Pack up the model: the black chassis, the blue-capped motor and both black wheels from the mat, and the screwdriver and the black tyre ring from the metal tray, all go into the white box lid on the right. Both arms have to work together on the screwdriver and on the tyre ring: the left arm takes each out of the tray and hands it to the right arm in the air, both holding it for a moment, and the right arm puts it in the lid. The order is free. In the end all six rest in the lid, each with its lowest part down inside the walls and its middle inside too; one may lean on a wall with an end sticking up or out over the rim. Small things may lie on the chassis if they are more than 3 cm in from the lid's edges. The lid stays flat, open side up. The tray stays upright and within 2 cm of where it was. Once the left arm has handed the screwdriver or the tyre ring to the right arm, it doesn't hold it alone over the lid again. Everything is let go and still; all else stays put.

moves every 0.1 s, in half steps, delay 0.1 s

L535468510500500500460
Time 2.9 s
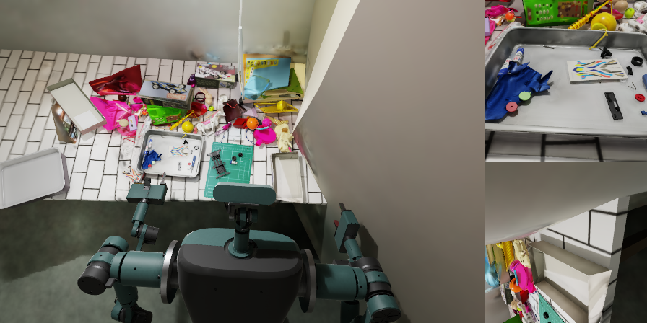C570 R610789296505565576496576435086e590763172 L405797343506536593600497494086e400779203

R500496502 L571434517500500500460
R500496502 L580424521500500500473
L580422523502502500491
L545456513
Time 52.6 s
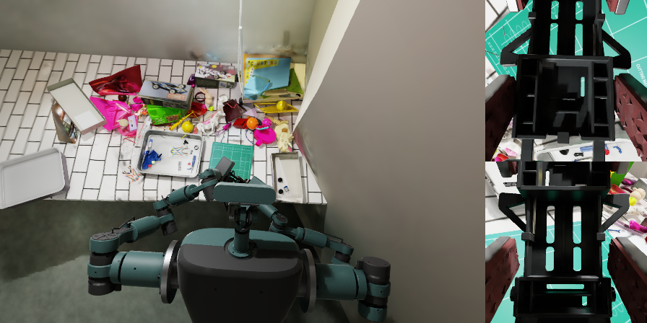C570 R497794333435537566559469575043e609784253 L488788337519594528444534424054e426771296

hold
hold
hold
L491466491
L487432481
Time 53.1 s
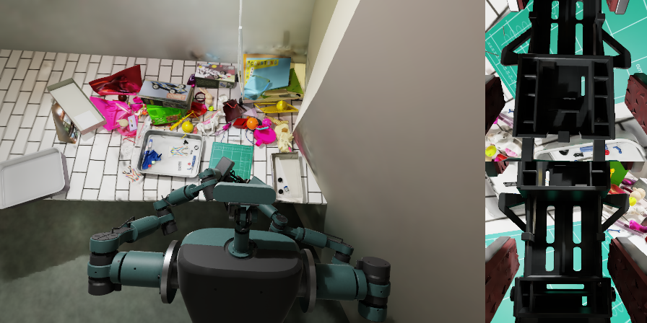C570 R497794333435537566559469575043e609784253 L487786337518594527444533424062e427771296

L493454488e534492494
L500488498e521504487
hold
hold
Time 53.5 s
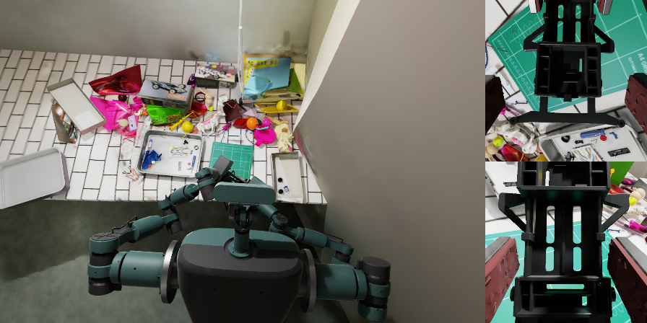C570 R497794333435537566559469575043e609784253 L487779335519594528444534425062e431769296

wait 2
R511500513498506500490e498500498
R541504543492518499490e494502498
R581510577484534499490e490502501
R621516596476550500490e486502501
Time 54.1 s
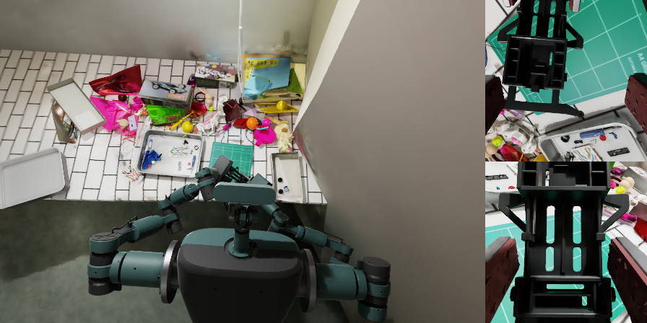C570 R507796342445542572568472568043e607785253 L486779335519594528444534424062e431769296

R651526594470558500490e480502501
R665538575462562501490e478502501
R669550545456562503490e476502504
R655556514454558507490e476502500
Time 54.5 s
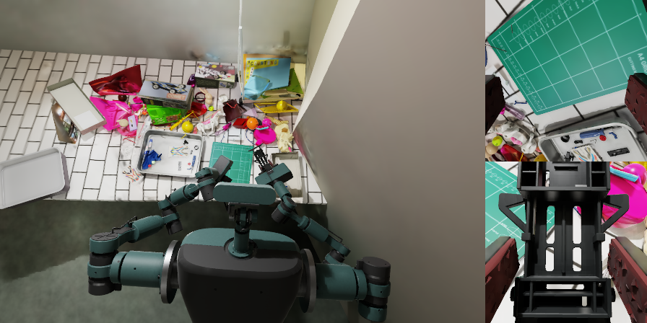C570 R537802357476560576590485540043e604785254 L486779335519594528444534424062e431769296

R636560489454552507490e476502500
R602552473460540509490e480502499
R572540469468530508490e484502499
R539524477480518505490e490500501
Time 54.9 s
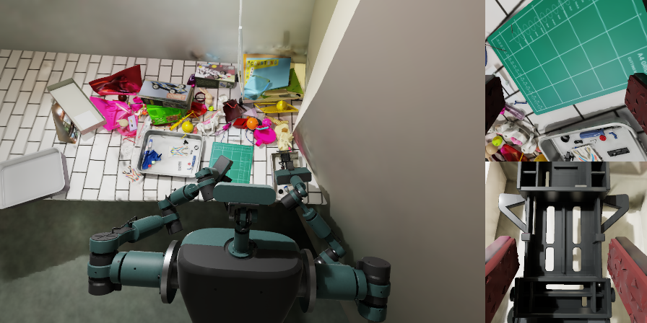C570 R566815353498582557600498506043e599786253 L486779335519594528444534424062e431769296

R511508491492506503490e496500500
hold
hold
hold
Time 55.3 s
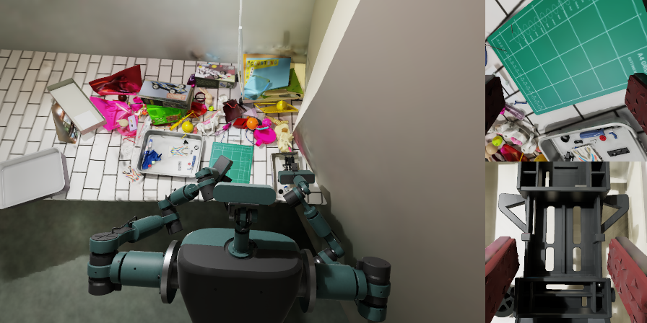C570 R567816352498584554600500503043e598786254 L486779335519594528444534424062e431769295

hold
L500500502500496496500e500504496
L505502510499484488500e499508490
L511508521497468480500e503514480
L512512535494454470500e506520470
L507516546492442464500e505526460
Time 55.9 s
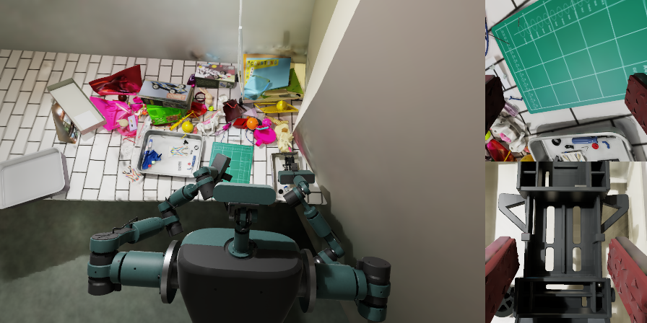C570 R567816352498584554600500503043e598786254 L487780339524592530462537416062e431771293

L498522554489432461500e507526453
L484530563489424459500e506530445
L466540568489418459500e508530439
L446548568489416459500e510528433
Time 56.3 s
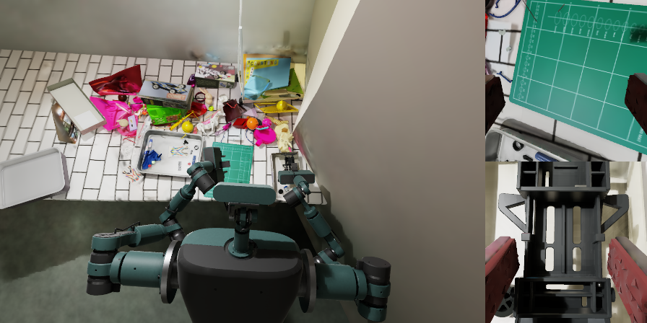C570 R567815352498584554600500503043e598786254 L484786354533585541530532410062e433778281

L428558563490414463500e509524431
L411566552490416469500e509520431
L402566541494422472500e508518433
L396570527496426476500e508514433
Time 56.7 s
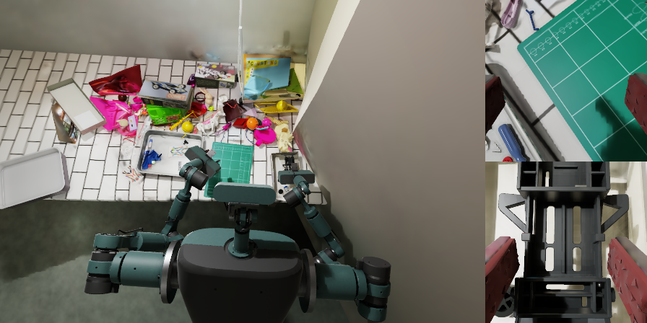C570 R567816352498584554600500503043e598786254 L469797365526581553579515440062e435782269

L399566513499436482500e508510441
L404560502497444486500e507506447
L420550495499454490500e505504460
L439536494502468494500e504502468
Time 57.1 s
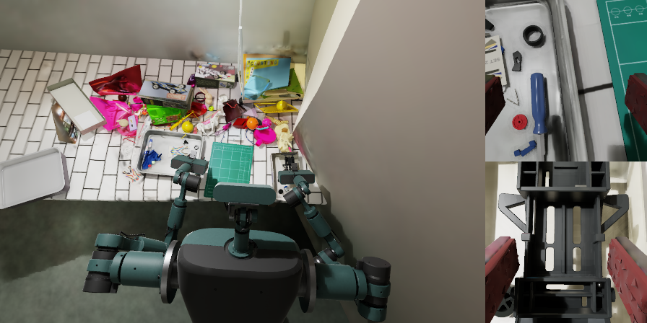C570 R567816352498584554600500503043e598786254 L449810367510579561598502481062e436784257

L463522492500482498500e503500480
L486508497500492500500e502500494
L496502498
hold
